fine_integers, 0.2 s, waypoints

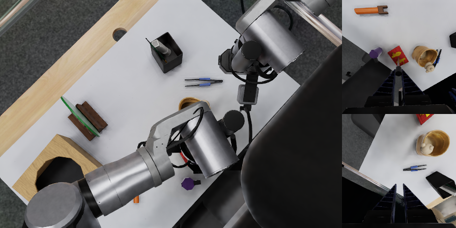R 224 -246 129, 1 0 -100, 77 64 1, 20. L 164 -29 130, 1 0 -100, 69 -72 1, 18. Camera 176 60 995, 11 -12 -99, -74 -68 0
22413,-24553,12856,13267,28430,64,2006,16407,-2873,12964,29088,11721,175,1829

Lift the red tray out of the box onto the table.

22175,-24639,12819,13089,28558,92,1958,16328,-2723,10207,29020,12105,121,0
